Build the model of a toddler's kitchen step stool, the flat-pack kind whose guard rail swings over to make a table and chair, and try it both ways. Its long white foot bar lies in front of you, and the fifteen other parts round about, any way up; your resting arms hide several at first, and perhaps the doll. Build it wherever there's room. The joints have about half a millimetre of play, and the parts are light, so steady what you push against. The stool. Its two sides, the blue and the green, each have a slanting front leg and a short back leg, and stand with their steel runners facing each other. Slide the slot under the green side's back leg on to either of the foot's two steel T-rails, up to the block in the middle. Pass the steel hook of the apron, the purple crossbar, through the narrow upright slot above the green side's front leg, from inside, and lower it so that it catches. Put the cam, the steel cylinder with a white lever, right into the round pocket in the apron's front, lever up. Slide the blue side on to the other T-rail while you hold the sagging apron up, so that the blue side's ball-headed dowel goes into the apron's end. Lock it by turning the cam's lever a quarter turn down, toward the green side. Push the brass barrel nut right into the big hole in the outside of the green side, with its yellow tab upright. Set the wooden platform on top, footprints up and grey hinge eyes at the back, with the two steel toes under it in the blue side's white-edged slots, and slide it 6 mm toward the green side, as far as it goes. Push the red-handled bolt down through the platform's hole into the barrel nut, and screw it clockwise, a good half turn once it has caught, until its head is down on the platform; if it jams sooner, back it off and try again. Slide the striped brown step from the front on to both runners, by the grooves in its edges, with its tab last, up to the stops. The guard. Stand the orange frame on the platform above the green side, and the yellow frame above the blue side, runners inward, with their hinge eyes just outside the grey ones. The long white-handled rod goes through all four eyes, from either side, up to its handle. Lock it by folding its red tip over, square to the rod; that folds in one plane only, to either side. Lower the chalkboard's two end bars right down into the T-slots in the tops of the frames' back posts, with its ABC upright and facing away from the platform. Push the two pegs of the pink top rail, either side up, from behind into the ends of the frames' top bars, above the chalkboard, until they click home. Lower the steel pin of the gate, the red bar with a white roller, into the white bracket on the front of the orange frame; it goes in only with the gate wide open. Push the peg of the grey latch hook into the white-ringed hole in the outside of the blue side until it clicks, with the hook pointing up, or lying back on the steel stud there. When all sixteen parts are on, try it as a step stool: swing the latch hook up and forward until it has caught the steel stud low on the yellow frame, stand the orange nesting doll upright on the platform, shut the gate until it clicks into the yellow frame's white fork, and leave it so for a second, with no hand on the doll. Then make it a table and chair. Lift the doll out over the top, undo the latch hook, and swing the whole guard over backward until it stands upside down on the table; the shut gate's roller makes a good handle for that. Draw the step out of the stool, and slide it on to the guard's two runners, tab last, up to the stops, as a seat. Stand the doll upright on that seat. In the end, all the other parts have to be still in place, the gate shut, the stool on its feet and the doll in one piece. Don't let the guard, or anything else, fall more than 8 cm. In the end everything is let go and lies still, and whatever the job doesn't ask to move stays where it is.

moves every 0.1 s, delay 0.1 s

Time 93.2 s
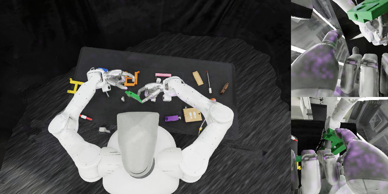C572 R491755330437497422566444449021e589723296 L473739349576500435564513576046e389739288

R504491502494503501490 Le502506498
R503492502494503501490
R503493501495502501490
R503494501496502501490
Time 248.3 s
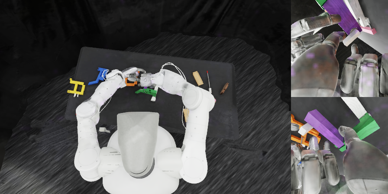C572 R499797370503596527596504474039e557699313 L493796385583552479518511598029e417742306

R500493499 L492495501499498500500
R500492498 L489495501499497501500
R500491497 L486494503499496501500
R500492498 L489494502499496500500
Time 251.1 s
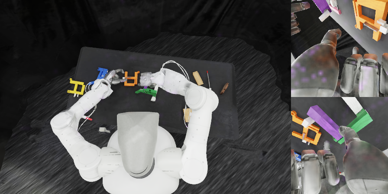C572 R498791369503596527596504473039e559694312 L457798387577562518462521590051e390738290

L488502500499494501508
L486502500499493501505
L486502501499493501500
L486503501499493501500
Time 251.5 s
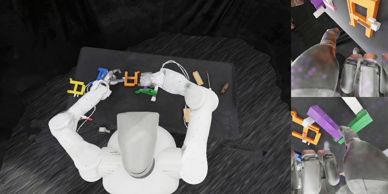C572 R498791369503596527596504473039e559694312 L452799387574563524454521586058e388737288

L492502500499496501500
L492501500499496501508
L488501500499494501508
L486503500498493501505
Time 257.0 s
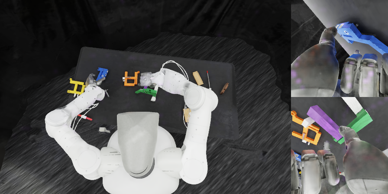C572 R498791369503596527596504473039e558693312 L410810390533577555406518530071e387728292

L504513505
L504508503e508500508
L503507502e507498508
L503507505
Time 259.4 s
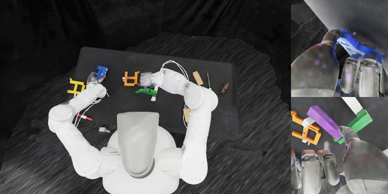C572 R498791369503596527596504473039e558693312 L412809394533578554406519530051e390724297

L499498500
hold
hold
L502495498500501499490
L506490496500502498490
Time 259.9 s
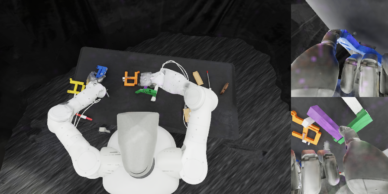C572 R498791369503596527596504473039e558693312 L412807394533577554407519530051e390723296

L506489496500503497490
L506489496501503497490
L507489496501502498490
L508489496500502498490e497488499
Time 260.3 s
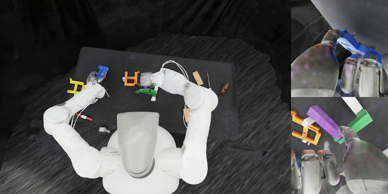C572 R498791369503596527596504473039e558693312 L415803392538576553409522534051e387720294

L507489495500503497490e496487498
L508487496501503497490
L507489495501503497490
L507489495501503497490
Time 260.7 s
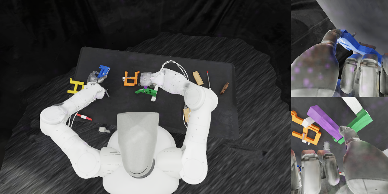C572 R498791369503596527596504473039e558693312 L418799389543574551411526538051e385716293

L505491497
L507492497500502498490
L508491495500503497490
L508490495500503497490
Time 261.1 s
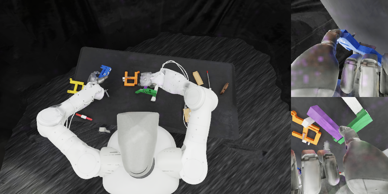C572 R498791369503596527596504473039e558693312 L421795387548572550413529541051e383714291

L508489495501503497490e497490497
L509489495501503497490e498490497
L508489496501503497490
L508490495500503497490
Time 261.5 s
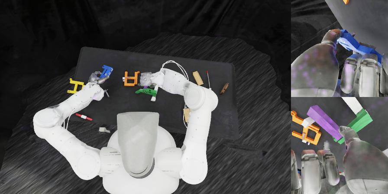C572 R498791369503596527596504473039e558693312 L425791385553570548417532545051e381712289

L508490495500503497490
L506493497
R501499500 L506493496501502498490
R503497500 L508491495501503497490
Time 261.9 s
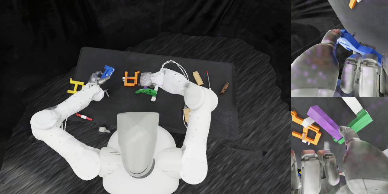C572 R498791369503596527596504473039e558693312 L428787383557568546420535548051e380710287

R504497499 L509490495501504497490
R504498499500500501500 L509490495500504497490
R504498500 L509491494500503497490
R504497500 L509491494501503497490
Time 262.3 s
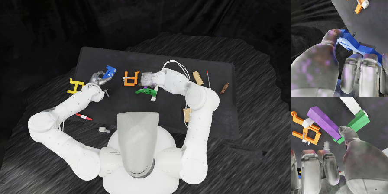C572 R500790369502596527596505473039e559692312 L431784380562565544424538552051e378709284

R504497500499500501500 L509490495501503497490e498493497
R504498500 L509490495501503497490e499493497
R502499500 L507493497500502498490
R505496499500501501500 L506494496500502497490
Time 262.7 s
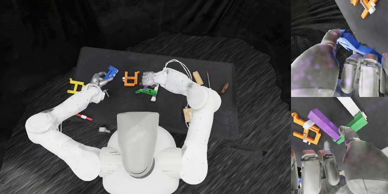C572 R501789369502597526596506473039e561691311 L435780378567562542427541555051e377708283

R508493498499501502500 L508492494500503496490
R510492499 L509491494501504497490
R509493499499501502500 L510491495501504497490
R509493499 L510491494500503496490
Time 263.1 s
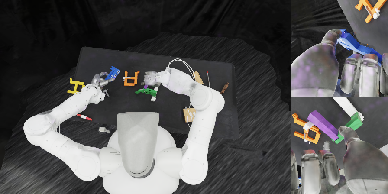C572 R504787368500597525596508472039e564690310 L438777376571559538432544559051e376707281

R510492499499501502500 L510491494500503496490
R510492499499501502500 L509491494501504497490
R509493499499502502500e505492496 L509491494501504497490
R505496499e501494498 L506494497
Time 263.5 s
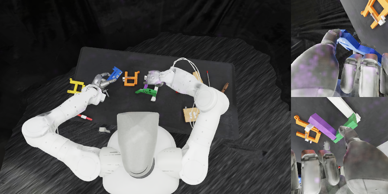C572 R508784368497597524595510470039e568688308 L442773373576555535437547562051e375707279

R505494499500501502500 L506494497500502498490
R508491498499501503500 L509493495500503496490
R510489498499501503500 L510492494501503496490
R509490498499501503500 L510492493501503496490
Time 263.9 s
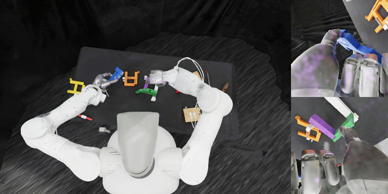C572 R511780367494597523594513468039e570686307 L445771371579552532442549565051e374707278

R509490498498502503500 L510492493500504496490
R509490498498502503500 L510492494500504497490
R509489498499502503500 L511491494501503497490
R508490498499501503500 L510492495501503497490
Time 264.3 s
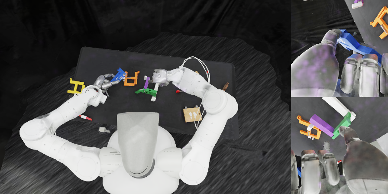C572 R515776366490597521592517465039e575684304 L449768368583548528448552568051e373707276

R507490497499501503496 L509493494501503496490
R506489497499502504500 L510493494500504496490
R506488497499502504500 L510494493500504496490
R505487497499501504500e506493494 L511493493501504496490
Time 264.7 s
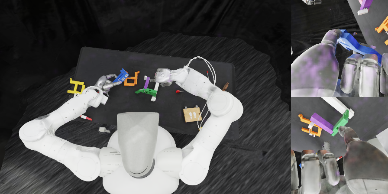C572 R518772365486597521590521463038e579682301 L453765365587543524454554570051e373707275

R505487497499501504500e506493494 L511493493501504496490
R506488497499502504500 L511493494500504496490
R506488497499502504500 L510493493500503496490
R504491498499501503500 L508494495500502497490
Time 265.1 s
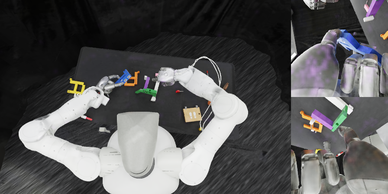C572 R520766364481596520588526461038e582680298 L458762362590538519461556573051e373708275

R501491498499501504500 L508495495500503497490
R499488497500502505500 L510495493501504497490
R499487496500502505500 L511494493501504496490
R499487497499502505500 L511494493501504496490
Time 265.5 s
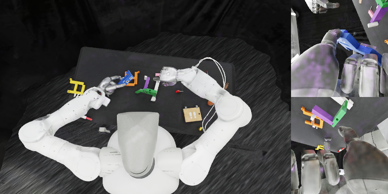C572 R520762362475595520585531458038e586679295 L462760360593534515467557575051e373708275

R500487497499502504500 L512494493500504496490
R500487496500501504500 L512494493500504496490
R499487496500501505500 L512494493501504496490
R499492498500501503500 L507497495500503497490
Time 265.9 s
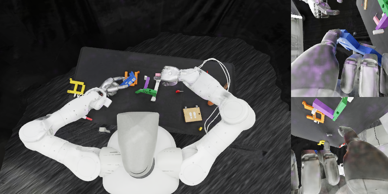C572 R520757361469593520582536456038e589679292 L466757357595528510474558577051e373708275

R496493498500501503500 L507497495500503497490
R493491496500502504500 L510496494501503497490
R492489495500502505500 L512495492501504496490
R492489496500501505500 L512495492500504496490
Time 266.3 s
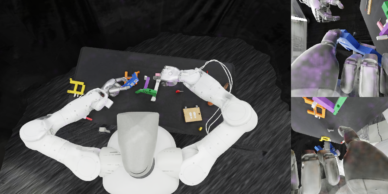C572 R518753360465591520579541454038e590678290 L470756354597524506481559579051e373708276

R492489496501501505500 L512496493500504496490
R492489496501502504500 L512496493501504496490
R493490496500502504500 L511496493500504496490
R492493496500501504500 L510497493500504496490
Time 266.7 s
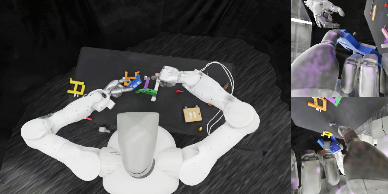C572 R514749358459589522575546453038e592678289 L474754351598518500488559580051e374709277

R491495497500501503500 L509498494501504497490
R491496497500501502500 L509498494500503497490
R491497497501501502500 L508498495500503497490
R492497497 L508498495500503497490
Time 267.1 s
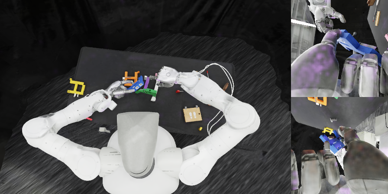C572 R511747357456587523572550452038e592678288 L478754348599514496495560580051e375709279

R493497497500500502500 L507499496500502498490
R494497498 L506499496501502498490
R495498498500500502500 L505499497501502498490
R495498498 L505499497
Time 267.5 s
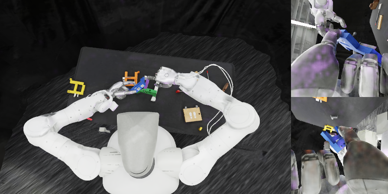C572 R508745356454585524571552452038e592677288 L481753347599511493499559581051e375710280

R495499498501501501500 L505499497500501498490
R496499498 L504499497
R497498499 L503499498500502498490
R497499499500500501500 L503499499
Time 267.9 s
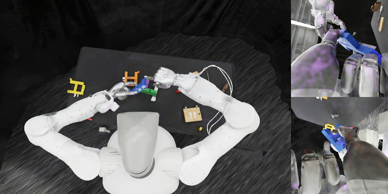C572 R506745355453585525570553452038e592677288 L482753346599509491502559581051e376710281

R497499499 L503499498
R497500499 L503499498500501499490
R496500499 L503500498
R496500499 L504500498500501499490
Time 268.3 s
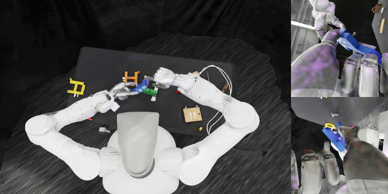C572 R505744355452584525569554452038e591677289 L483753345599508489504559581051e376710281

R497500499500500501500 L504499498500501498490
R497500499 L503499498
R497500499 L503500498500501499490
R496499498 L503500498500502499490
